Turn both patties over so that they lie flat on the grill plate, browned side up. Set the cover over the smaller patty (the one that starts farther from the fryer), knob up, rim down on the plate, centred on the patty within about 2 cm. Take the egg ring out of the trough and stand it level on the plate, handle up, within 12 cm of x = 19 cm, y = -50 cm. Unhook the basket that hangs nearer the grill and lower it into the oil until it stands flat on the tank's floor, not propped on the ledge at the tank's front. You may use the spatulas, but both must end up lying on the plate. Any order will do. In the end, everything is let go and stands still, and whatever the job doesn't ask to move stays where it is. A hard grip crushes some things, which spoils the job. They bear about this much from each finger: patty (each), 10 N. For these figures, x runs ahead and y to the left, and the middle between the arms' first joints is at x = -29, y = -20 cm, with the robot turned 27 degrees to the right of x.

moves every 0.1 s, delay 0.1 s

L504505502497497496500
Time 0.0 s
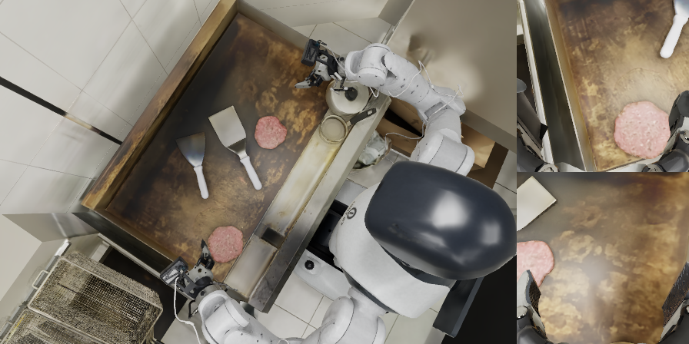C583 R535757363422558524530502595120e650757327 L445751217446558561575500566121e525758135

L509509503495494492500
L517519508490489486495e473473490
L523529510486484480495e460461492
L524539510484486480495
L521543510485487482500
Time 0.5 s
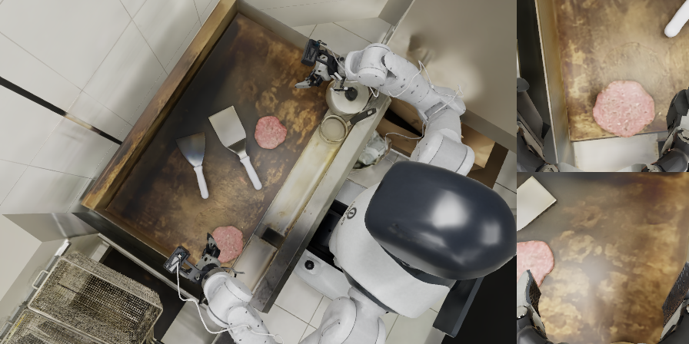C583 R535757363422558524530502595120e650757327 L453762219453579539559494581116e516749134

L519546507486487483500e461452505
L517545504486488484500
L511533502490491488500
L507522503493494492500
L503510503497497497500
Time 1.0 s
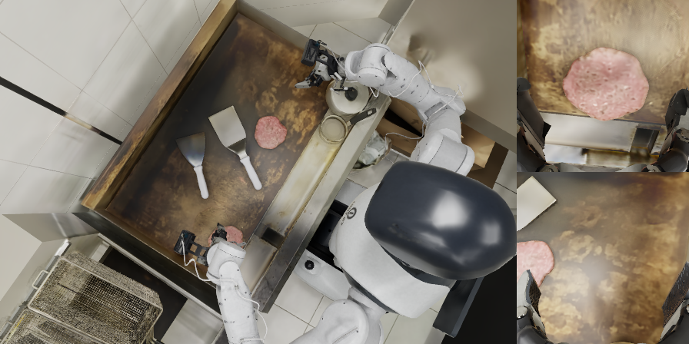C583 R535757363422558524530502595120e650757327 L462783222473595513539499592115e500733138

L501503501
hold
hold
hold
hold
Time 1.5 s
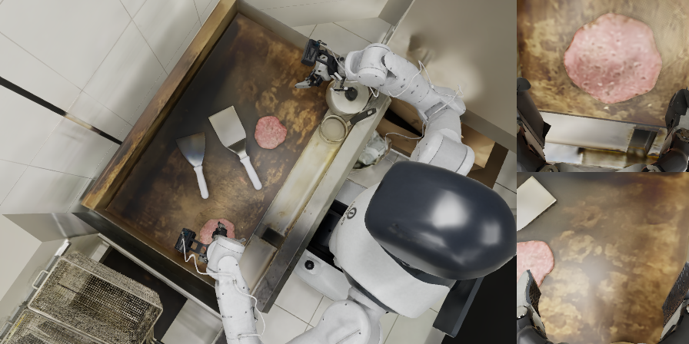C583 R535757363422558524530502595120e650757327 L462785223474596511538500592115e498731140

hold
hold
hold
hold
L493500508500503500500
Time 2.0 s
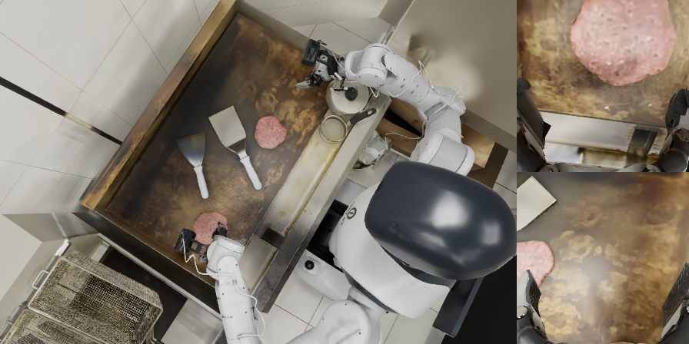C583 R535757363422558524530502595120e650757327 L462785222474596511538500593115e498731141

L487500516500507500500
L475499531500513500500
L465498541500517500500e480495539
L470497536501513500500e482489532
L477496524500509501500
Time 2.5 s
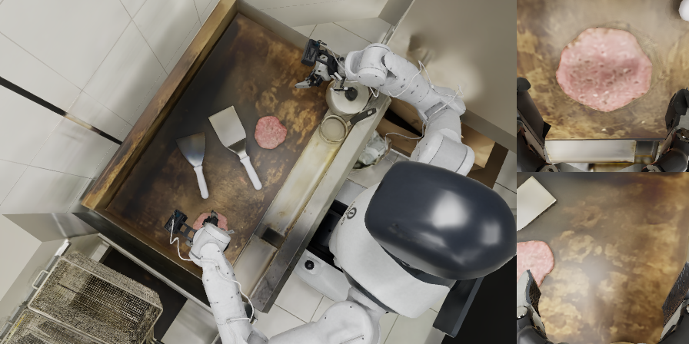C583 R535757363422558524530502595120e650757327 L453785235478596516556499583115e494732151

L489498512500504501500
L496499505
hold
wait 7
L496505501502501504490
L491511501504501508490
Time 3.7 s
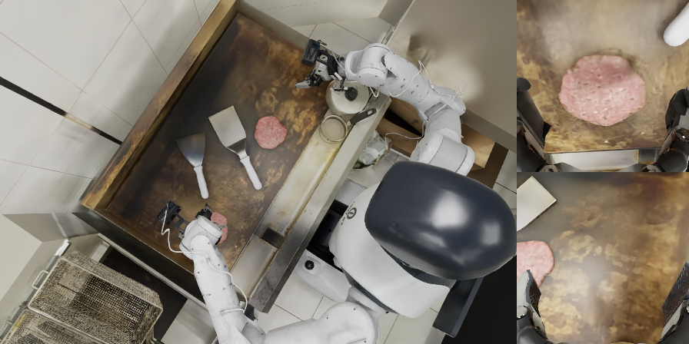C583 R535757363422558524530502595120e650757327 L448785240476595518560500580114e492731155

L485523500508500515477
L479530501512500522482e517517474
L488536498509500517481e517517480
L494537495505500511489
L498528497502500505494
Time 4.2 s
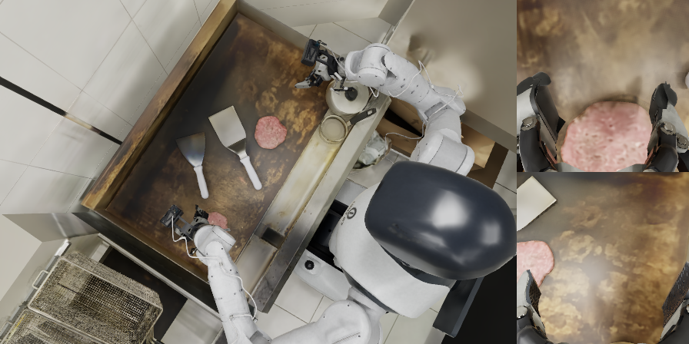C583 R535757363422558524530502595120e650757327 L438795242450580533560505580085e497737148

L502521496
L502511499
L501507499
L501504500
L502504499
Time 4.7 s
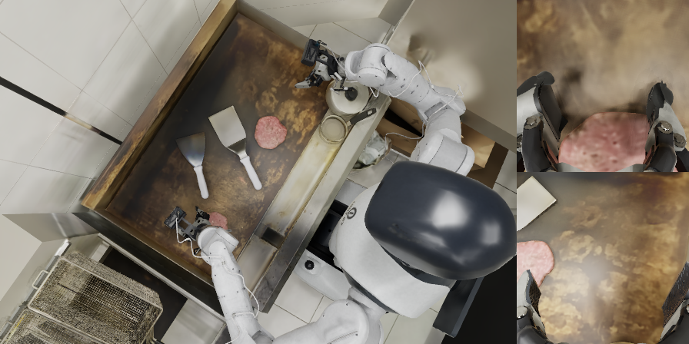C583 R535757363422558524530502595120e650757327 L438802242447578534560506580081e499740147

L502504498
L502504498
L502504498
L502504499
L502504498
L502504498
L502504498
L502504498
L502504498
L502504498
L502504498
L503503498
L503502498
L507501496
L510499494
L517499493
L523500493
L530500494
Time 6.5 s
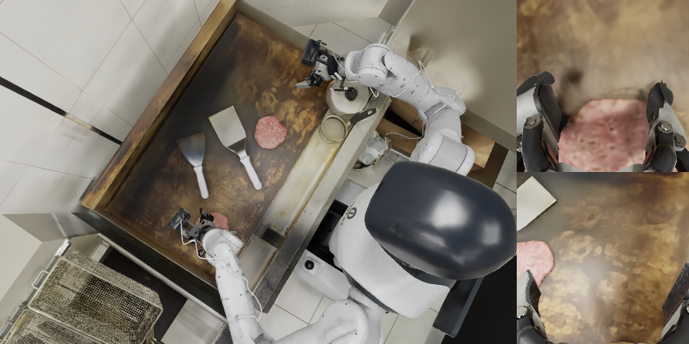C583 R535757363422558524530502595120e650757327 L443802240448578534560506580081e500740145

L533500495
L534501495
L534501495
L534501494e511506490
L535501495e512508491
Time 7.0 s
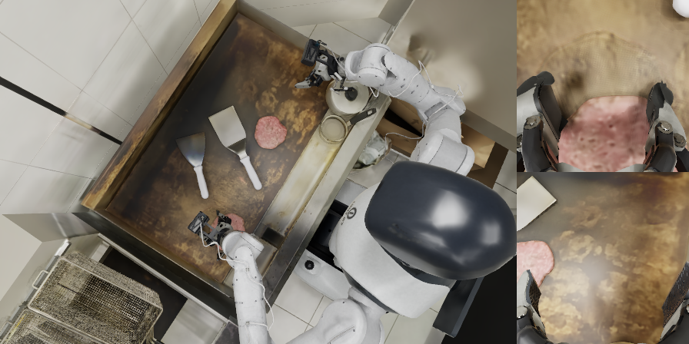C583 R535757363422558524530502595120e650757327 L458801237447578534560506580081e503739139

L535501495
L535502495
L527502495
L520503496e509508496
L511503497e508508497
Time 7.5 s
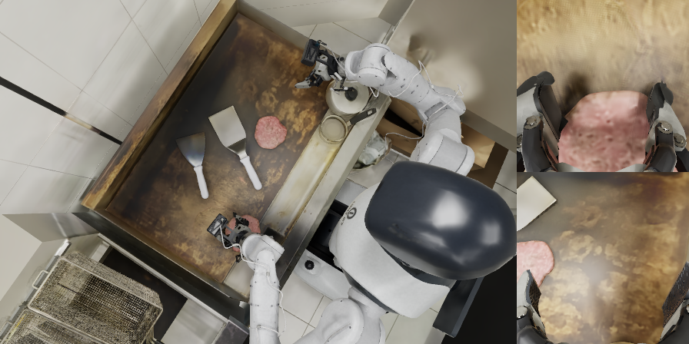C583 R535757363422558524530502595120e650757327 L472801236447577534560506580081e507741136

L507503499
L504503499
L503502499
L503502499
L503502499
L502502499
L502502499
L502502499
L501502499
L501502499
L501501499
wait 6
L501496499499503501500
L501490499498506503500
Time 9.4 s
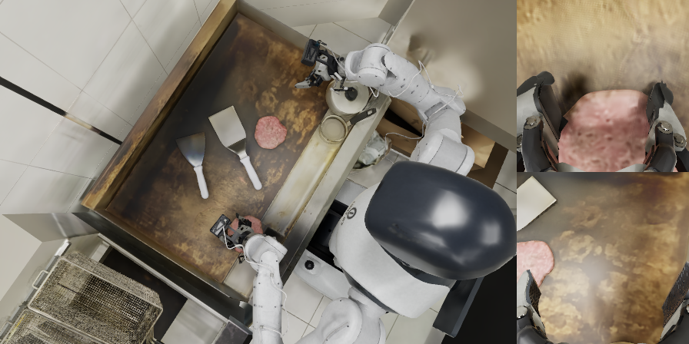C583 R535757363422558524530502595120e650757327 L474801235448578534561506579081e509742134

L505483494495520512491
L508478490493533522491e509465468
L513481485492538525485e514454463
L518486483491539524490
L519490480490539525485
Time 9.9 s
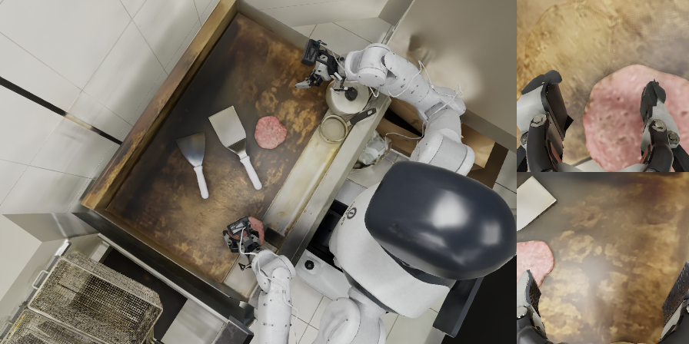C583 R535757363422558524530502595120e650757327 L480794231448567553585535539068e512727123

L520494479490539525490
L522500477490539524485
L523504477490540524490
L523508475490539524486
L523509475490539524490
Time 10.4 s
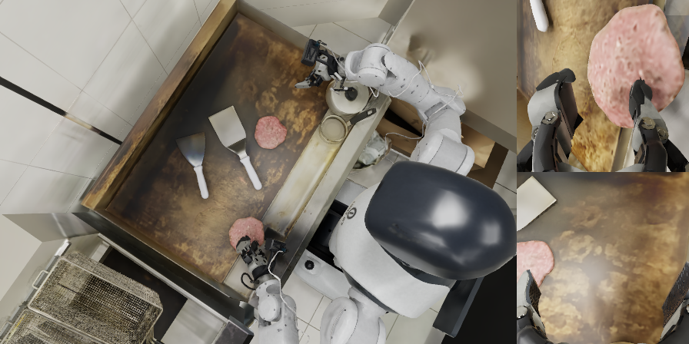C583 R535757363422558524530502595120e650757327 L492793221468558575563572471046e517704116

L515519484493526516492
L505528495496513508500
L501521509499506503500
L496511517
L494502521
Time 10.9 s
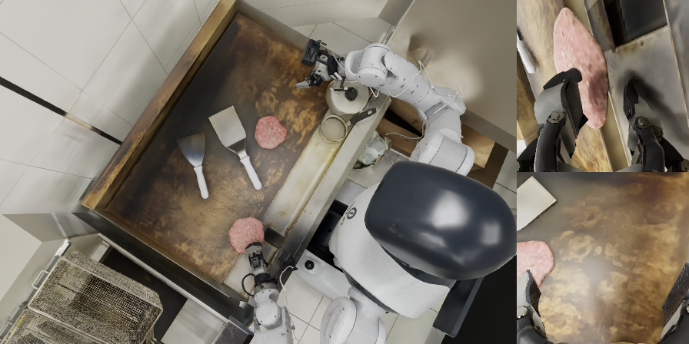C583 R535757363422558524530502595120e650757327 L498803217482561578535578447037e517705116

L492497522
L494497517
L495497512
L496493507502501502500
L497490504503501503500
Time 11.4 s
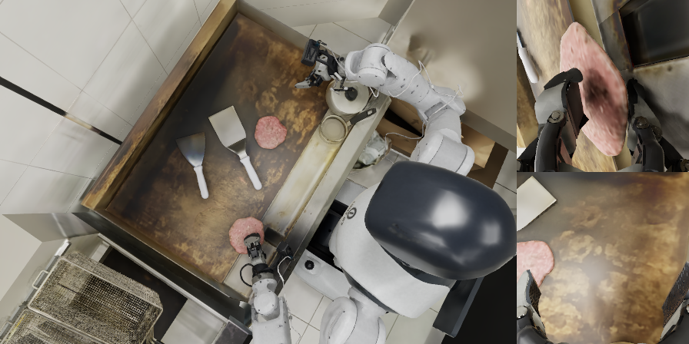C583 R535757363422558524530502595120e650757327 L497804224482560578534578448036e516712116

L498483504505502505493
L500479504506503506493
L501476503508504508486
L501475504509505509489
L501482503507504507490
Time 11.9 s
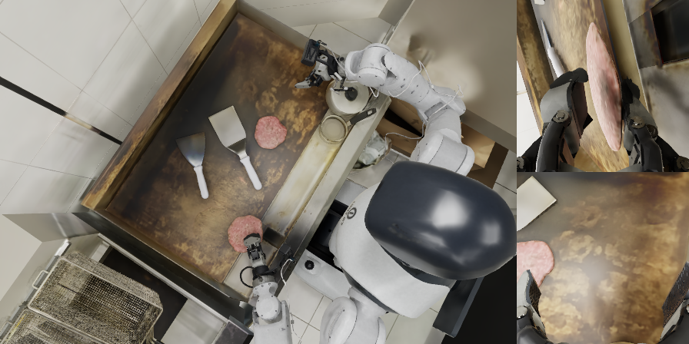C583 R535757363422558524530502595120e650757327 L496794226480548586523587457022e516708116

L501486502505503505495
L501492501503502503488
L500496502501502502490
L500497502500501501494
L500496502
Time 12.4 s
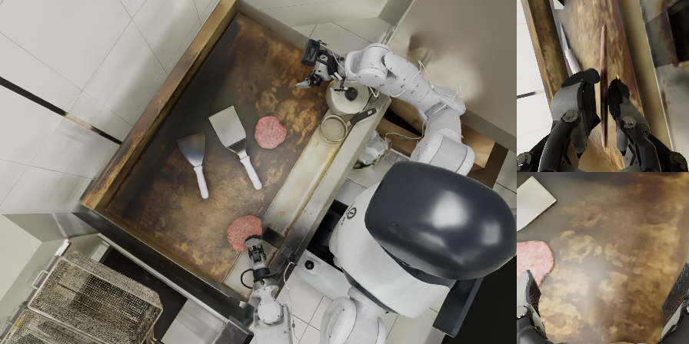C583 R535757363422558524530502595120e650757327 L496792226480543588520590460008e517707116

L500496503
L499496502
L499496502
L499497502
L500498501
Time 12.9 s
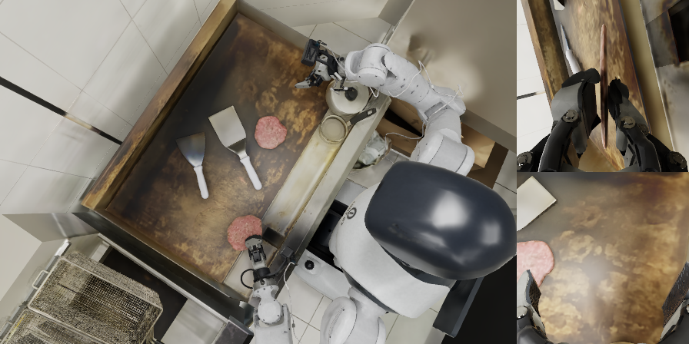C583 R535757363422558524530502595120e650757327 L496791226480543588519590460008e517707116

hold
hold
L496494503502497493500
L493488506504494486500
L487479510507488475500
L484474513509483465500
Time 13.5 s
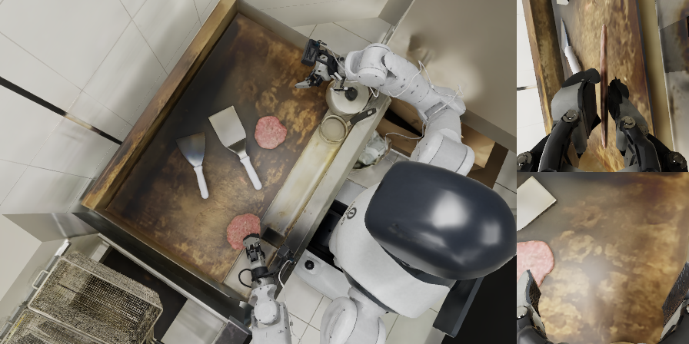C583 R535757363422558524530502595120e650757327 L494788228480543588537587466008e517706116

L484476514510481462500
L486481513510481461500
L488486512510481460500
L488488512511481461500
L488492511510481461500
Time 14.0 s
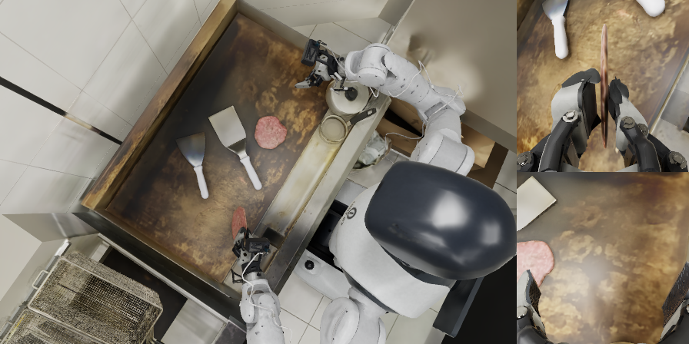C583 R535757363422558524530502595120e650757327 L487778234480543588595531507008e516705116

L488495511510481460500
L488497511511481460500
L488500510510481461500
L488504510510481460500
L489506510511481460500
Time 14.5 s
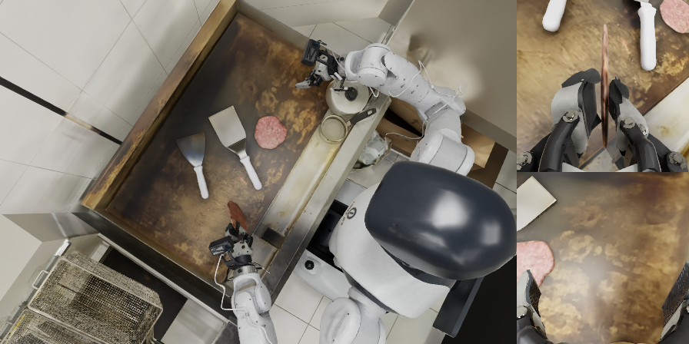C583 R535757363422558524530502595120e650757327 L480778239480542588580455540008e514711118

L490510509510481460500
L491512508510481460500
L492515507510481461500
L494519505510481461500
L497516504507486470500e503521503
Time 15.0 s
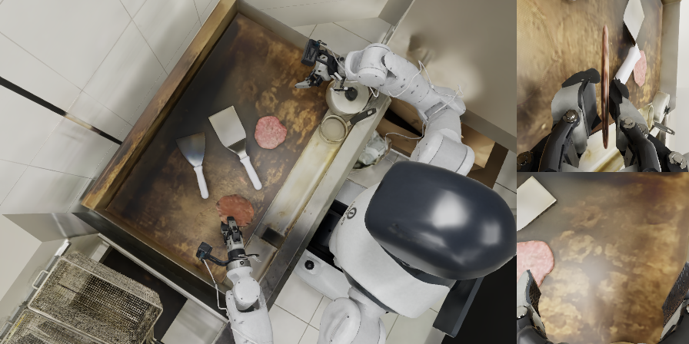C583 R535757363422558524530502595120e650757327 L476783243479541589518413545008e513719120

L498512503504491480500e504517502
L499506501503495490500
L501503500501499497500
hold
hold
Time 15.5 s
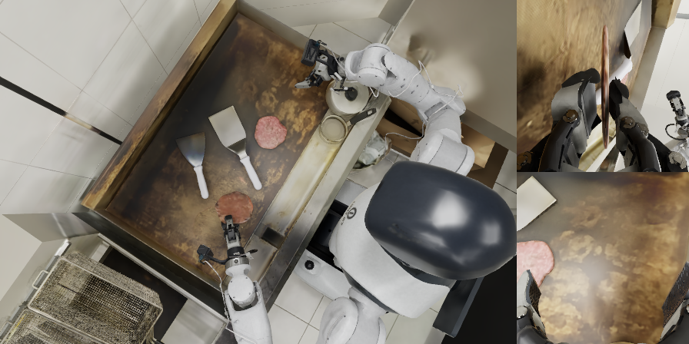C583 R535757363422558524530502595120e650757327 L475787244479542588491409541008e513725121

hold
L501505500
L501509500
L501512500
L501513500
L502511499500500500519
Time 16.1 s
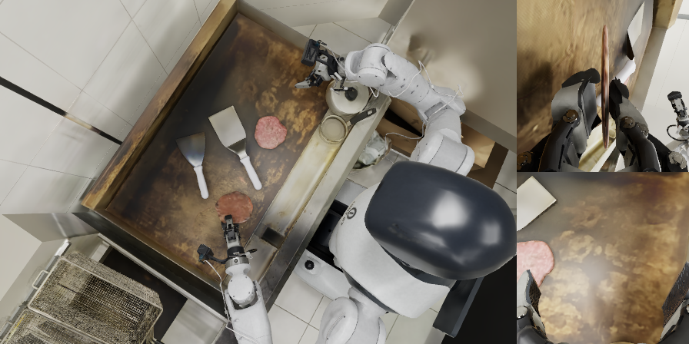C583 R535757363422558524530502595120e650757327 L475790244479542588491409541008e513727121

L502509498499500500519
L502511496492500498521
L502514495485500496511
L503507490488500497508
L504503483492500498500
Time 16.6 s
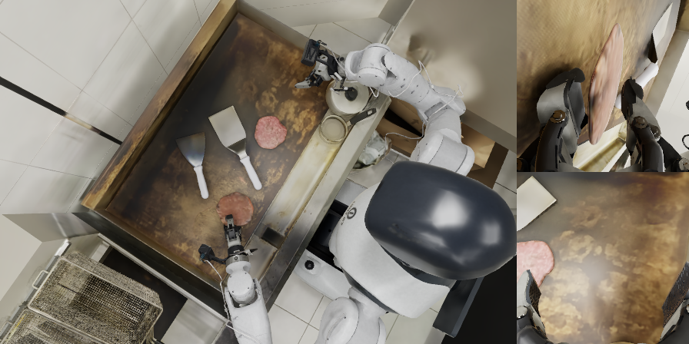C583 R535757363422558524530502595120e650757327 L476796241481555581487416554034e513725121

L505493476493506506510
L506481475494511513509
L503472487490520522521
L502470500487527530517
L497466509488528533525
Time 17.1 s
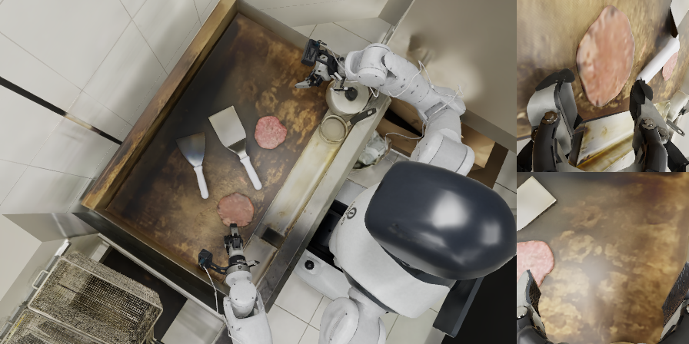C583 R535757363422558524530502595120e650757327 L478789233484562577520426564053e514714118

L497470510488528532517
L496477509491521524516
L498483508495513516508
L500492504498506508505
L501497502
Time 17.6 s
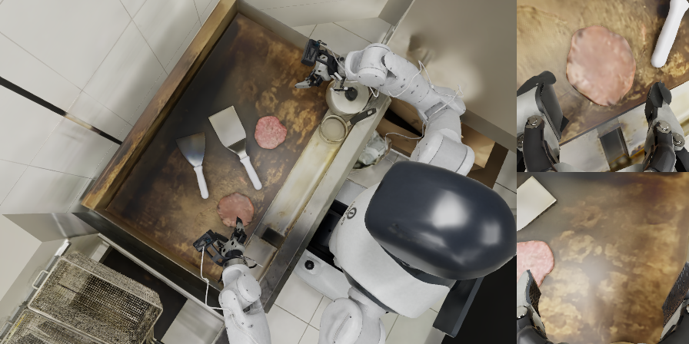C583 R535757363422558524530502595120e650757327 L477778236483568572570457557079e512713119

hold
hold
L504501510498503501500
L508502520496505501500
L514501540495508502506
L518501554493510504506
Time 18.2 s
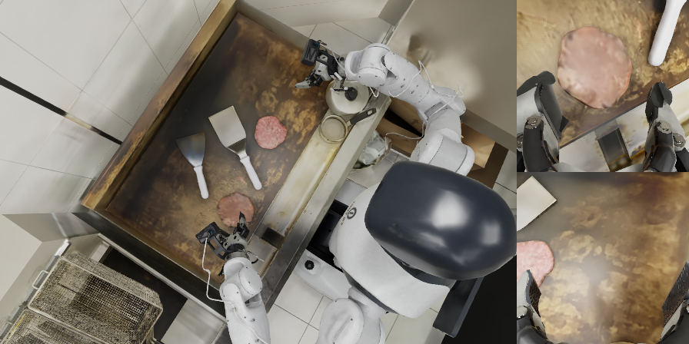C583 R535757363422558524530502595120e650757327 L479779242486571569575462555081e509720125

L524500564492512504508
L524500564492513504505
L523501564491513504508
L522503562490513504505e480515580
L523502562491513504508e486507581
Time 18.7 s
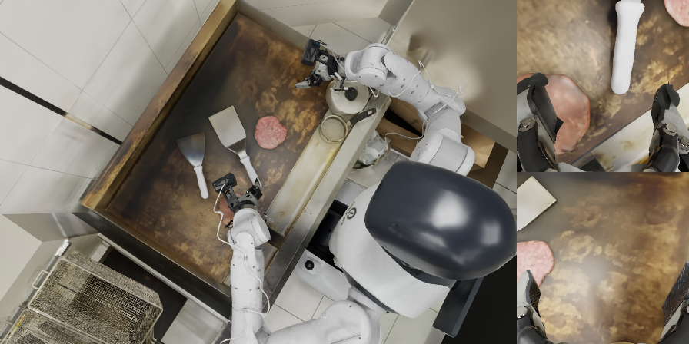C583 R535757363422558524530502595120e650757327 L490780271493581558587477543092e495738157

L524503562491512503505
L522504561490512504508
L521504560490512505505
L520504560490512505507
L520504560489512505505
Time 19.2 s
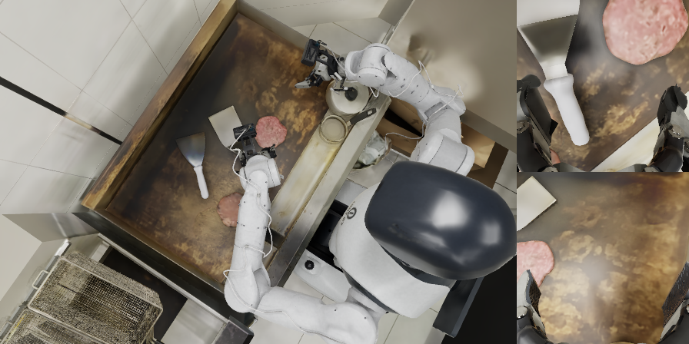C583 R535757363422558524530502595120e650757327 L504783306500591542597490522103e497734201

L520504559489511505508
L520504558490511505506e549465576
L514503543492508504505e545470557
L505501529495504504500
L500502513497501501500
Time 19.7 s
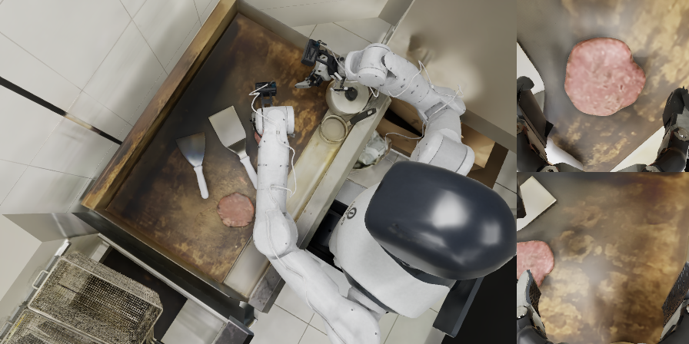C583 R535757363422558524530502595120e650757327 L513784329500596529600499505111e513722231

L500501503
L497500499
hold
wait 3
L498506504505500501494
L496511509510500502494
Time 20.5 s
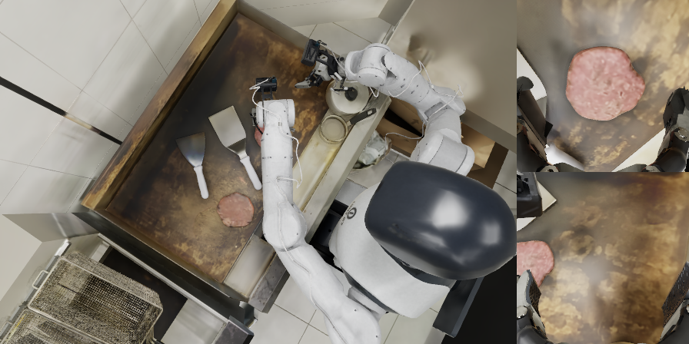C583 R535757363422558524530502595120e650757327 L513784332499596529600499505111e518721235

L492523515517501504479
L490530522523501505482
L493536516519501504480
L496537510514501503489
L499528504507500501494
